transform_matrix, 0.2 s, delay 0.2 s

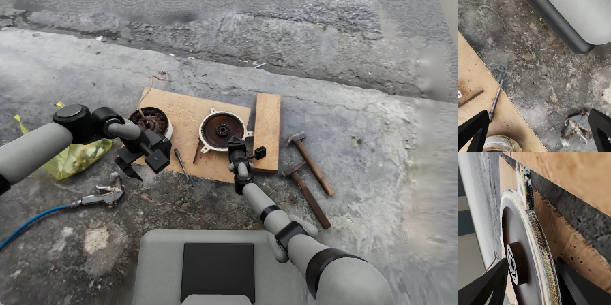R 549 -49 31, 86 11 -49, -49 -7 -87, 45. L 352 185 299, -34 -19 -92, -71 69 12, 89. Camera 145 -21 951, 36 0 -93, 1 -100 1
right matrix: 0.131 -0.488 0.863 0.549 -0.991 -0.068 0.112 -0.049 0.004 -0.870 -0.493 0.031; gripper: 0.045
left matrix: -0.616 -0.709 -0.343 0.352 -0.695 0.694 -0.186 0.185 0.370 0.124 -0.921 0.299; gripper: 0.089

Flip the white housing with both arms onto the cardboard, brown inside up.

right matrix: 0.144 -0.482 0.864 0.550 -0.990 -0.072 0.125 -0.042 0.002 -0.873 -0.488 0.031; gripper: 0.046
left matrix: -0.613 -0.710 -0.345 0.351 -0.695 0.693 -0.191 0.185 0.375 0.123 -0.919 0.298; gripper: 0.090
